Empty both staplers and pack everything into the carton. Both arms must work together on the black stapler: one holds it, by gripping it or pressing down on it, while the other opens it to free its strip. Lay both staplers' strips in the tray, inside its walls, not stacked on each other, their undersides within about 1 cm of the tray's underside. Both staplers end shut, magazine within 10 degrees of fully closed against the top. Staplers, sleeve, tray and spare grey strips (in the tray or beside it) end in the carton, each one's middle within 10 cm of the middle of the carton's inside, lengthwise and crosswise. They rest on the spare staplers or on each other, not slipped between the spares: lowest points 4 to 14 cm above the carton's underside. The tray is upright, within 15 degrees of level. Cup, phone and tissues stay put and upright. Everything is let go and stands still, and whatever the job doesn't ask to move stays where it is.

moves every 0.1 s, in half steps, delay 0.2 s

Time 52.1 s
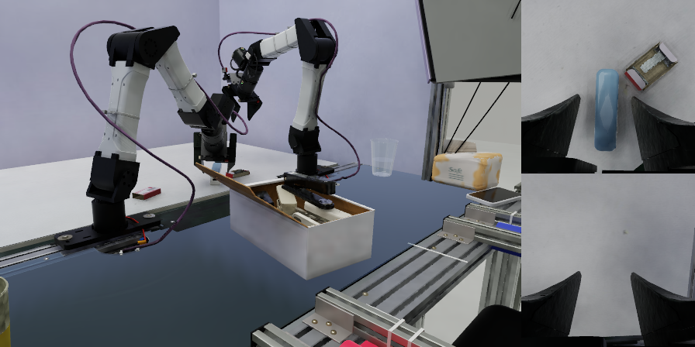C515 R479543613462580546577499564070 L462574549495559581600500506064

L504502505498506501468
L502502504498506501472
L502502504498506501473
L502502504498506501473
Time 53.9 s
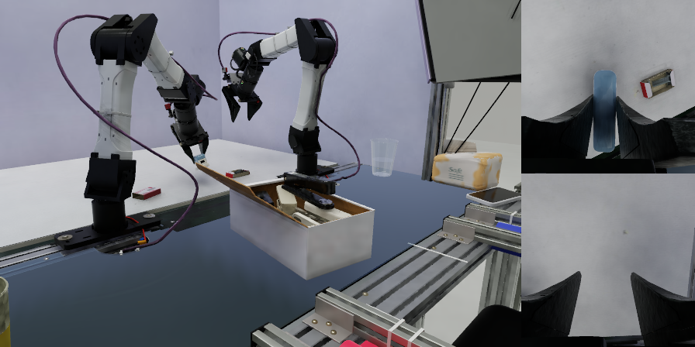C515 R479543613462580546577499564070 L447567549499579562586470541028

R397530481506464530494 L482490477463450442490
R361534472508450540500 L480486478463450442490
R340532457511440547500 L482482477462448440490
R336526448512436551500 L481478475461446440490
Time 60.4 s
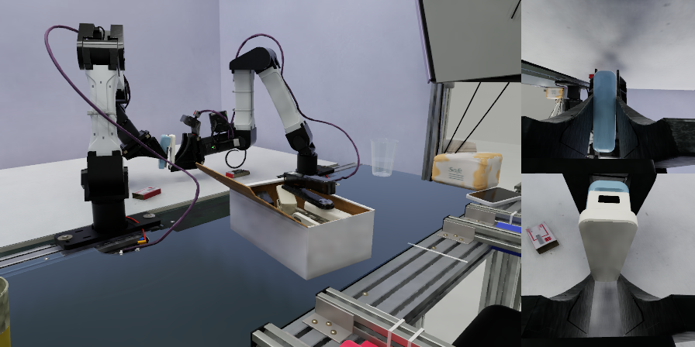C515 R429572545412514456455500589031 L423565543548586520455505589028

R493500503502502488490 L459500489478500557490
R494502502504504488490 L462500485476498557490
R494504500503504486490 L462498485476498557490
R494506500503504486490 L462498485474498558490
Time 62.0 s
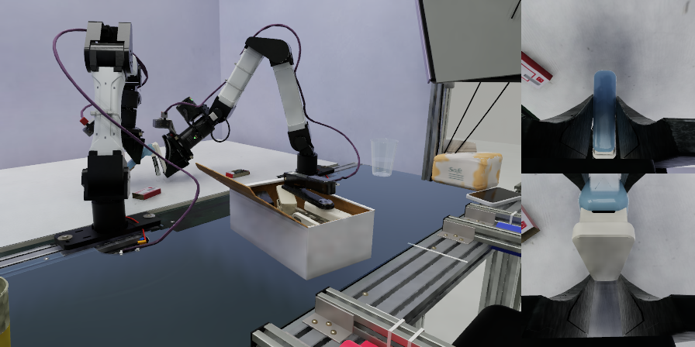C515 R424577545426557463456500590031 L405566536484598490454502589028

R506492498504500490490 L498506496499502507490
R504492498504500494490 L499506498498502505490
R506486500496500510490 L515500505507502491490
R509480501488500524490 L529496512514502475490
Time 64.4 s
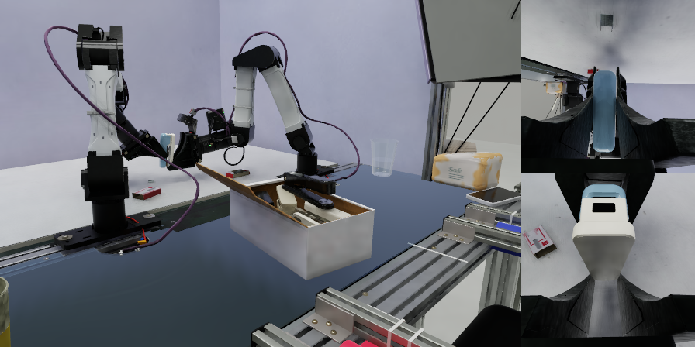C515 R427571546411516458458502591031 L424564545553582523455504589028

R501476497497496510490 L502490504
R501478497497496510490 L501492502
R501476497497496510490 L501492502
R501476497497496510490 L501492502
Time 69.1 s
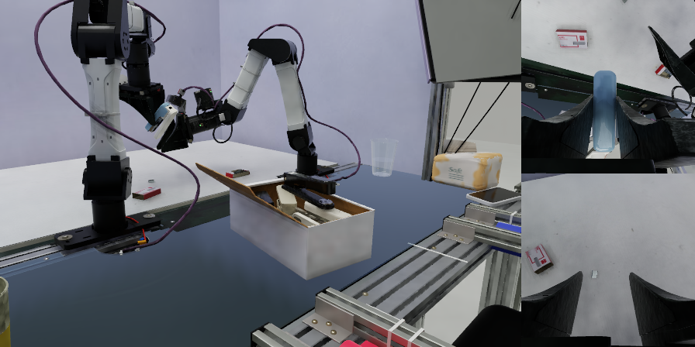C515 R420558551413521455455504589066 L425534519497599517536485592028

R495576489528510426500 L561490432504600535490
R510570487533508426500 L568494438507600534490
R531562485536504425500 L579496444513598527490
R543552484541502425500 L588498451518598523490
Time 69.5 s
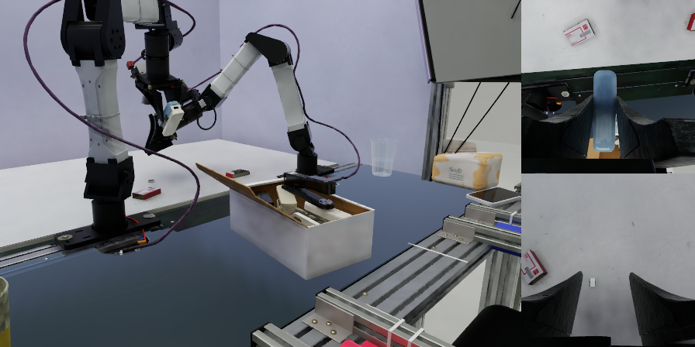C515 R410560547420545461460507591066 L438530507492596526580491559028

R556544488541500427500 L597500452521598515490
R568542492542498429500 L601502452522598511490
R565558501539496437500 L603504450520596507490
R559572508534496445500 L604504447521596504490
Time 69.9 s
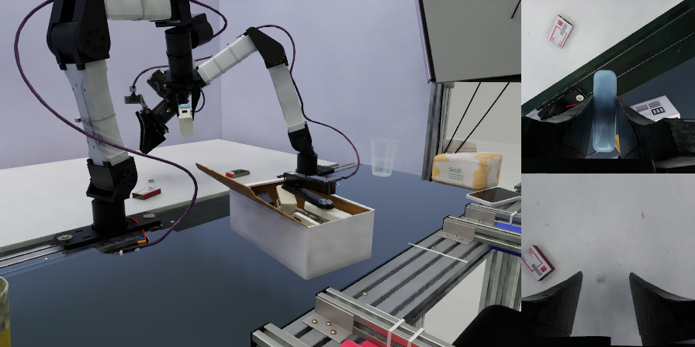C515 R409558541433566467460504591066 L453530496501593536599495513028

R545588516528498456500 L606502442517596500490
R532590519522500465500 L608502437516596496490
R518574518518500475500 L609500428510598494490
R513558516516500481500 L612502420507600491490
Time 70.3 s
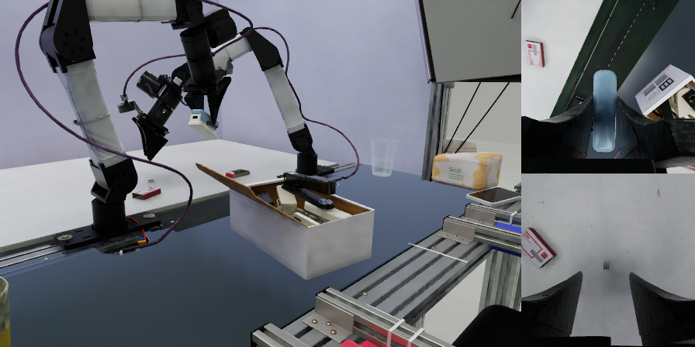C515 R413562539445579472458503591066 L466530488516590539596495471028

R510540513514498486500 L612502409504604488490
R509530511513498488500 L612504403503604486490
R509524511513498488500 L608504393500606485490
R509524511513498490500 L607506387500608485490
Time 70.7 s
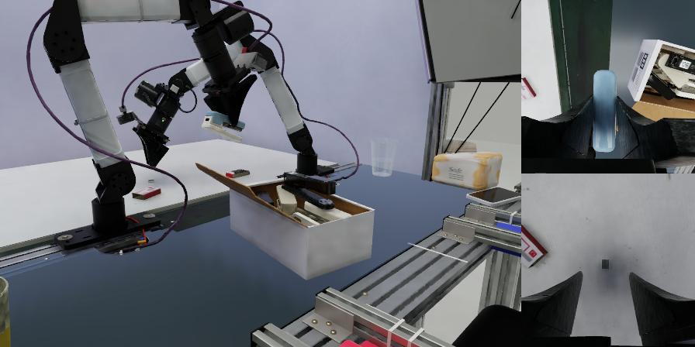C515 R414569540450583474459503591066 L483530475539587529568493427028

R509524511513498490500 L601506377500610483490
R509524511513498490500 L598502369500610478490
R511524511513498488500 L590494360500610474490
R511524511513498488500 L583488354501610470490
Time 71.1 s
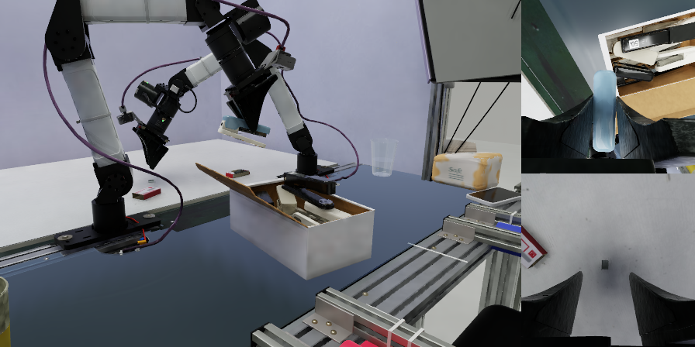C515 R413569540450582474459503591066 L496530459553584505526490404028

R513522510511498489500 L571484346499610466490
R512516508509500490500 L564480340498610464490
R511514506509500490500 L556480341497606460490
R511514506509500490500 L550484341495602461490
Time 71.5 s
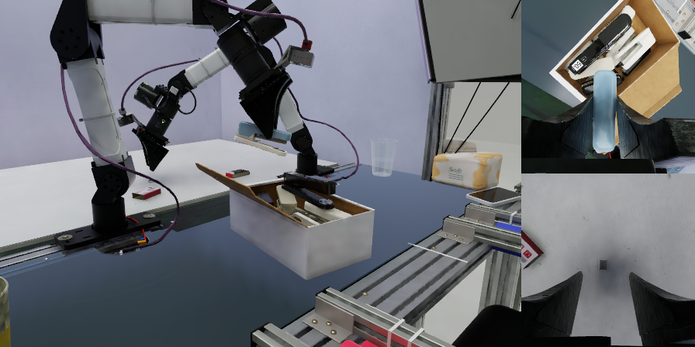C515 R413570541450583476458502591066 L505530439557579477476489403028

R511514506509500490500 L550506369494584464490
R511514506509500490500 L554532394493568468490
R511514506507498491500 L554558431495546476490
R511512506507498491500 L550578454496530484490
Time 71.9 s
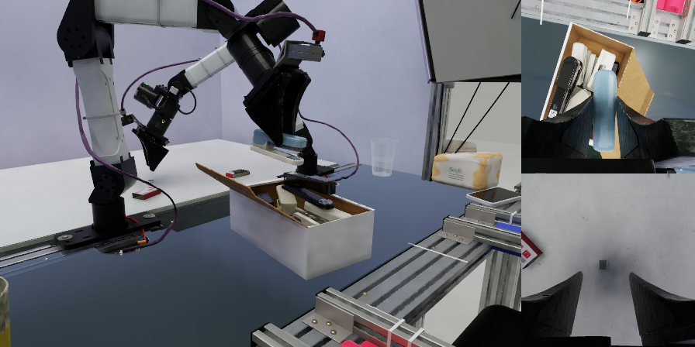C515 R413570541450583476459501591066 L510530421553572454440493420028

R511514506507498491500 L542568466495522489490
R513514505506500489500 L535550470495518489490
R513514505506500489500 L527522472493516488490
R513514505506500489500 L519508473494514490490
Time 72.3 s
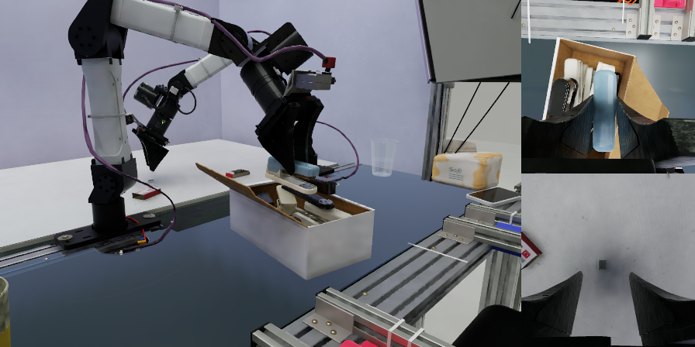C515 R413570541450583477458501591066 L515542416550569447430496429028

R511514506506500489500 L513502473494514491490
R511514506507500491500 L509504475495514493490
R512512504507500491500 L505506476494514496490
R514512503505498491500 L504506477495514498490
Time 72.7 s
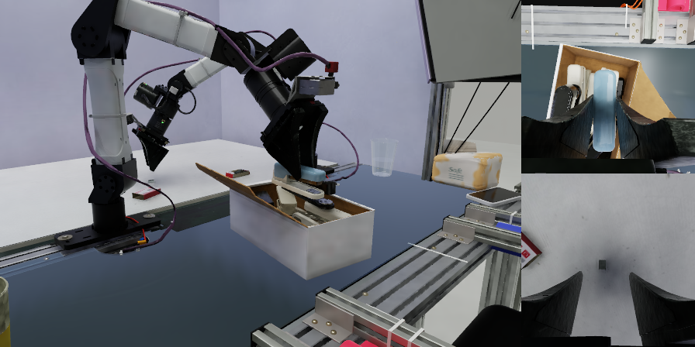C515 R413570541450584477459501591066 L518543415552567447429498429028

R514512503505498491500 L503508475495514498490
R512512504505498491500 L504508477495512498490
R512512504505500491500 L504508477495512498490
R512512504505500491500 L502508478496512500490
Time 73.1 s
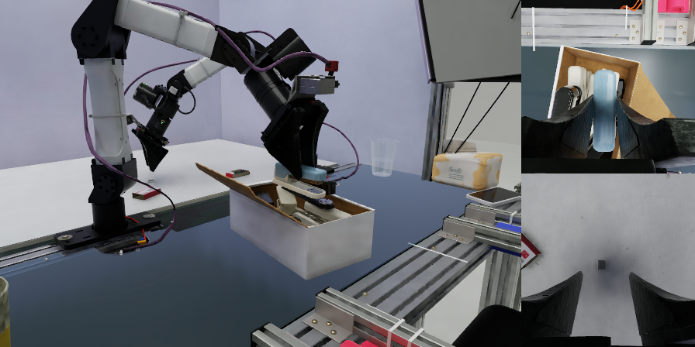C515 R413570541451584477459500591066 L518543415552566446429499430028

R512512504505500491500 L502508478496512500490
R512512504505500491500 L502508478496512500490
R512512504505500491500 L502508478496512500490
R512510504503498492500 L502508478496512500490
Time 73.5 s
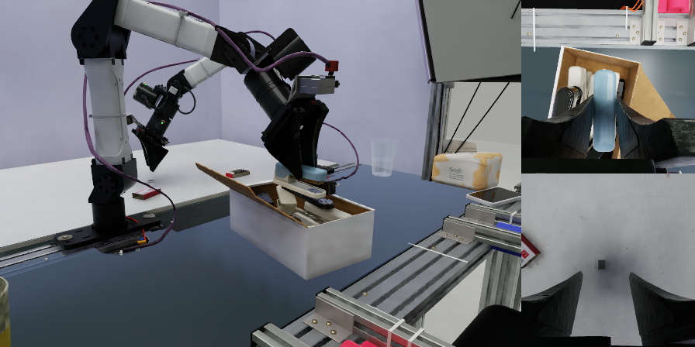C515 R413570541451584477459500591066 L518543415552566446429499430028

R508506503 L502508478496512500490
R505502502 L502506480497512499490
L501502482497510497490
L502498488498506496490
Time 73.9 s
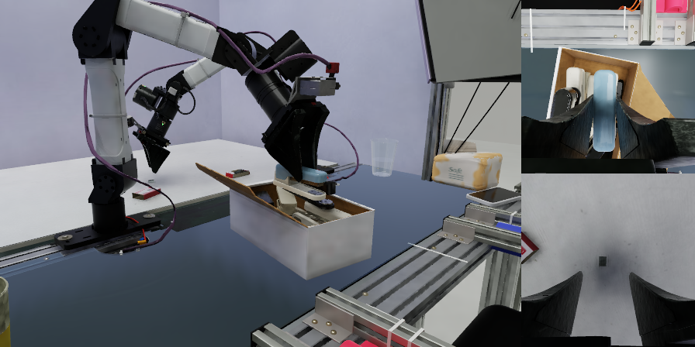C515 R415572541454586478458500591066 L518544414551566445428498431028

L503494492
L502496495
L500498494
L500498494
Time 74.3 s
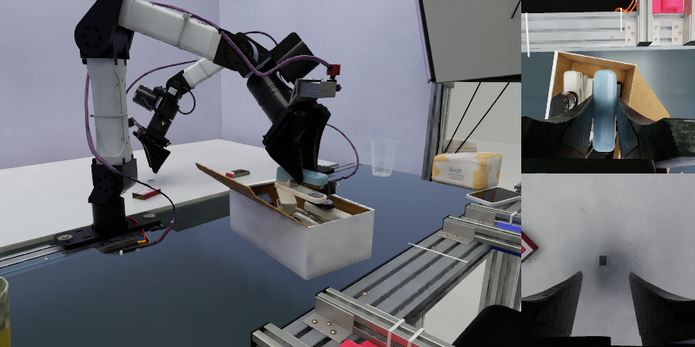C515 R415572541454586478458500591066 L519544413550566443426497433028

L500498494
L498498496
L498498496
R499506498500502500495 L498498496
R498512496500504500495 L498498496
R498514496 L498498496
R500518494500506500494 L498498496
R499520492500506500495
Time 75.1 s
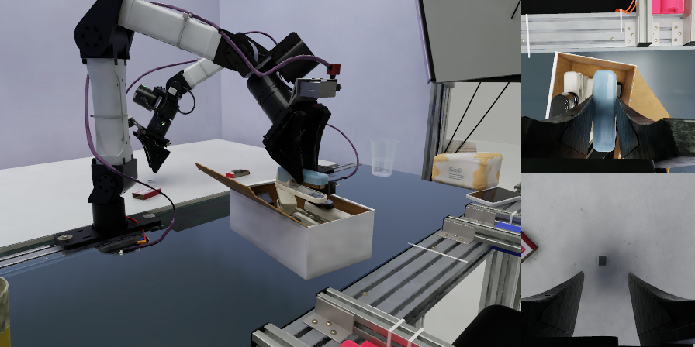C515 R415572542454586479458500591062 L519544413550565443426498433028

R500522489499506503500
R503526490498508501495
R505532491498508501495
R508530493499508498500
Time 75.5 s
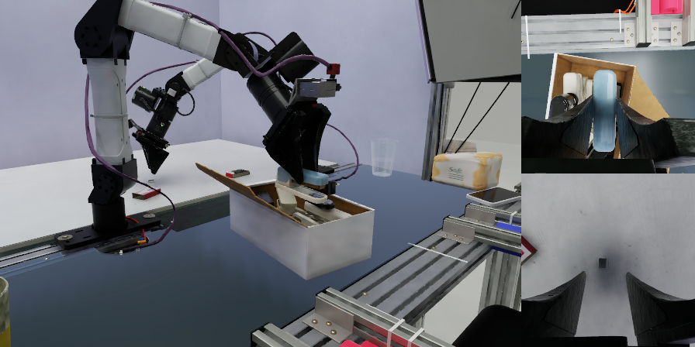C515 R414573541454586480458499591056 L519544412549565442425498433028

R508534493499506498500
R507534495499506498500
R509534494497506499500
R509534496497506497500
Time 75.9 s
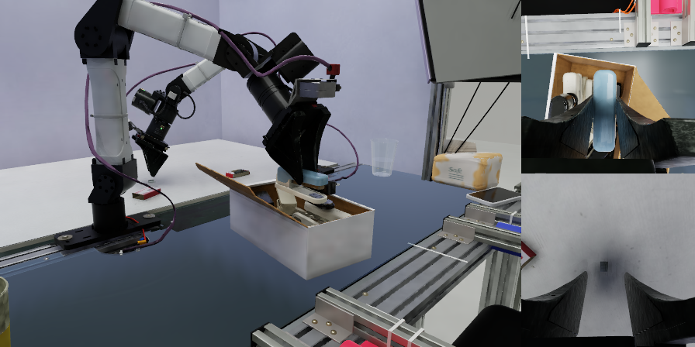C515 R414575540453586480459499591052 L519544412549565442425498434028

R509534496497506499500
R507532497
R507534497
R507534497
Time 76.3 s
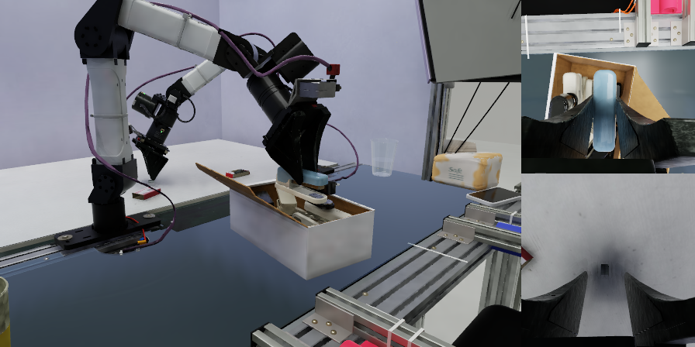C515 R414577540453586480460499592052 L518544412549565442425498434028

R507534497
R511534495
R514534497
R514532497
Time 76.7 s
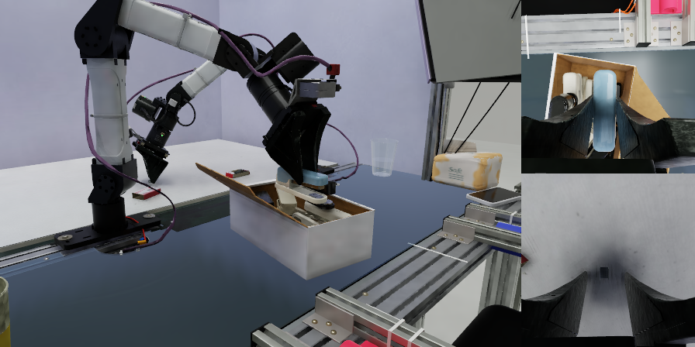C515 R414580540452586480460499592052 L518544412549565442425498434028

R516532496
R500500500500500500500
R500500500
hold
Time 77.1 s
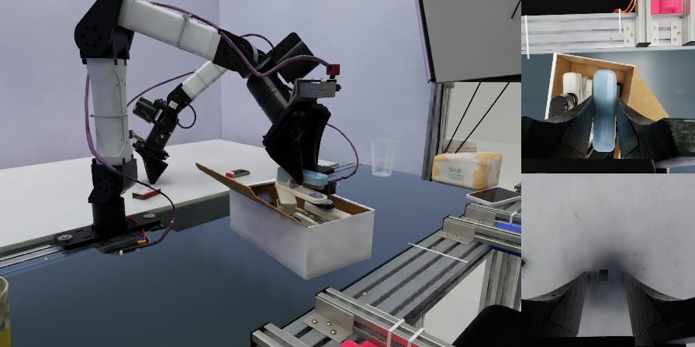C515 R413581540451585480461499592052 L518544412549565442425498434028

hold
hold
hold
R500502500500500500493 L503520501
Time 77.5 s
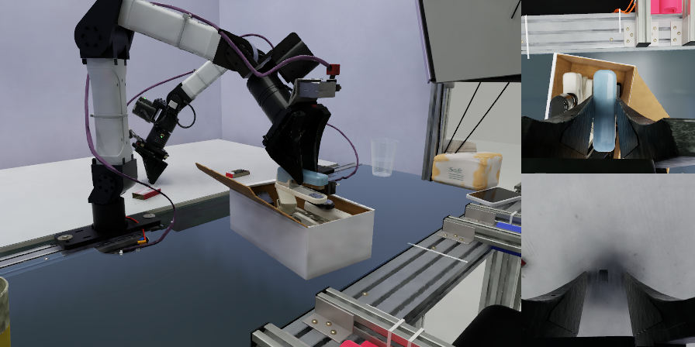C515 R413580540451585480461499592052 L518544412549565442425498434028

R500502500501500502493 L507542501
R500500500501500502486 L507558501
R500500500501500502486 L512560502
R500500500500500500486 L516554502
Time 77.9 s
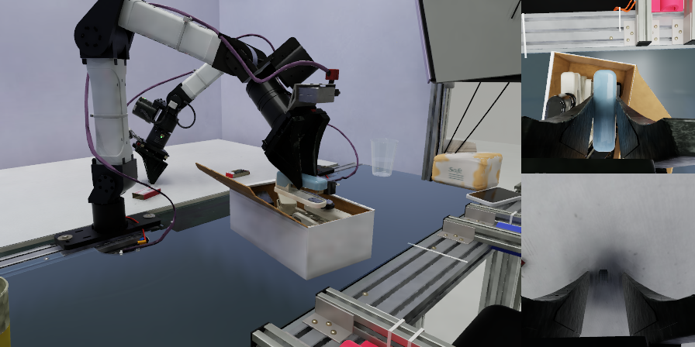C515 R413581540452585480461499592044 L518547412549565442425498434028

R500500500500500500486 L518552501
R500500500500500500486 L516554502
R500500500500500500486 L514554503
R500500500500500500487 L512542504
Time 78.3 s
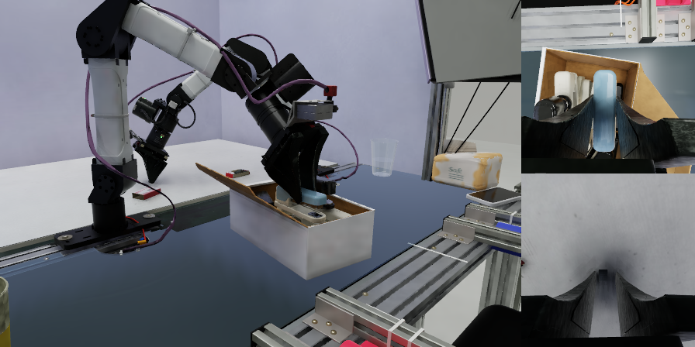C515 R413581540452585481461499592027 L518553412550565442425498434028

R500500500500500500489 L510530503
R500462500500500500492 L510520503501500502519
R498424501500500500493 L506520504500500504519
R536392531502496499495 L504522505500500506518
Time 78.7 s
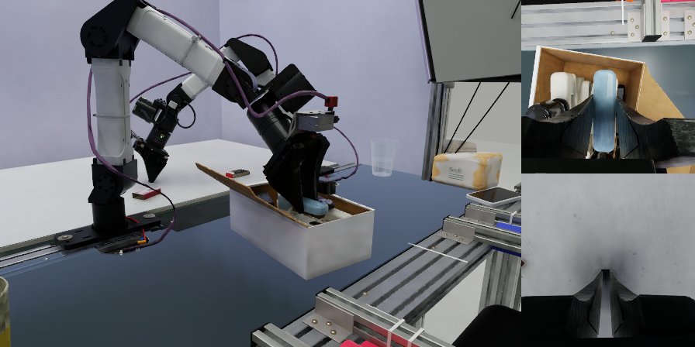C515 R413580540452586481461498592010 L519557412550564442425499434028

R578372563504490498495 L502524506500500506500
R644386593504482494491 L502524506501498508500
R688410616503478492491 L502524506501498508500
R720454600501474487491 L502508506501498508500
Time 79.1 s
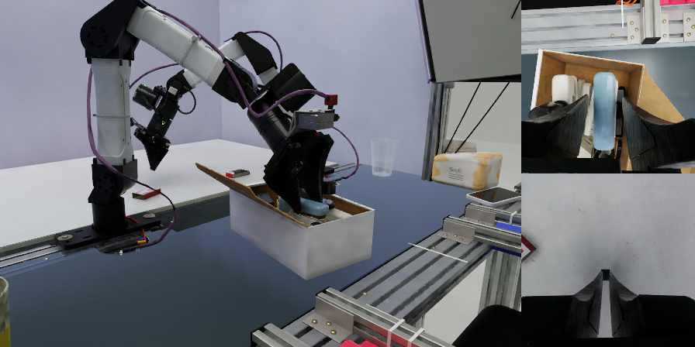C515 R417568544453586481458497591010 L520556412551563441424500435045

R730484571498468486491 L503490507501498508500
R723500532494464490491 L503460507501498508500
R715506509489462494491 L503430507503498507500
R699518486487464501491 L503404507502498506525
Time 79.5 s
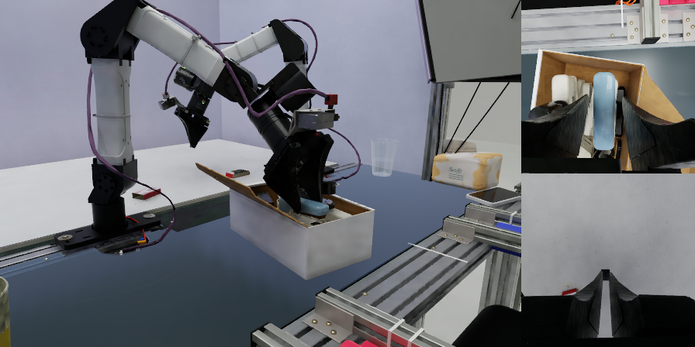C515 R442558562456588482454495589010 L519556412551563441424499435045

R684528468484464504491 L499390507503498507525
R639548459484470504491 L485388547502484510517
R598558460484474504491 L473394587503472514500
R550564469486480503491 L450434652503448518500
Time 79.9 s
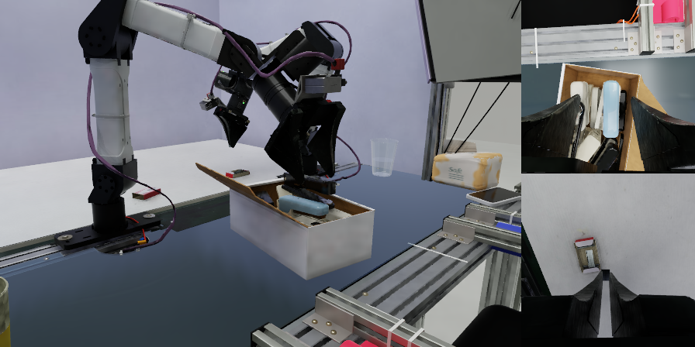C515 R476559566459588476443496582010 L523540412552562441424501435069

R523564478486486503491 L437466705502426521500
R503548486490492506491 L416496722502414521500
R494538490491496506491 L400516716501410523500
R495524489491498506491 L382530693497410525500
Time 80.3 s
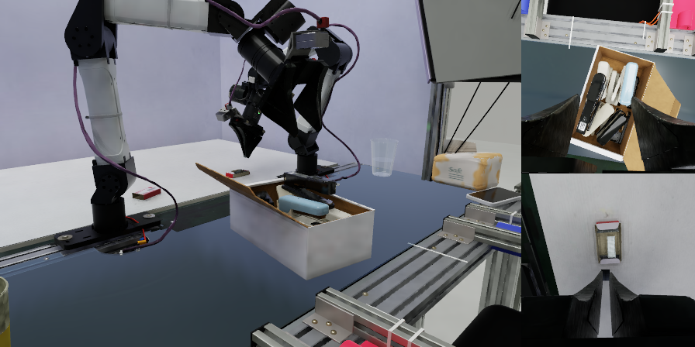C515 R485567564463588470436500577010 L518525433565560454441502419070

R498516486491498506491 L374530679496408523500
R504514483491498504491 L360534661494408522500
R508514482490500502491 L352534647493408520500
R509514479489500500491 L346544630492408518500
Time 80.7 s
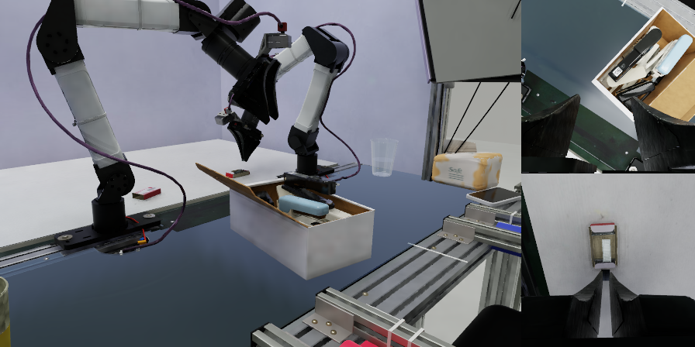C515 R483570565461587470435498576010 L502524463577563486481501402070

R511514478489500500491 L341554619490410519500
R511514478487500501491 L336568606489414520500
R511514478487500501491 L333576598488418518500
R511512478489500500491 L329590583487422516500
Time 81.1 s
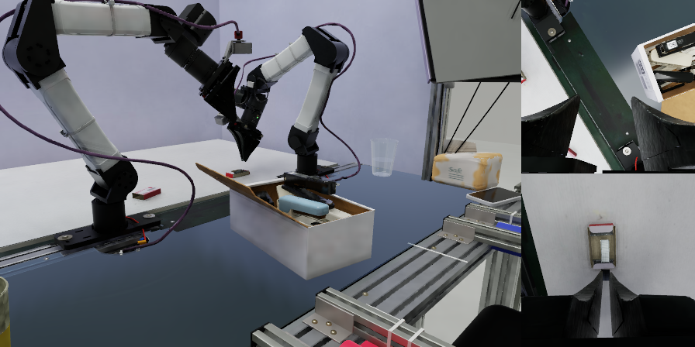C515 R483570565461587470435497576010 L479527483574564520525501403070

R511512478489500500491 L328596570486428514500
R511512480489500500491 L329600552489436511500
R511512480489500500491 L334598542492442507500
R511512480489500500491 L343598523495450504500
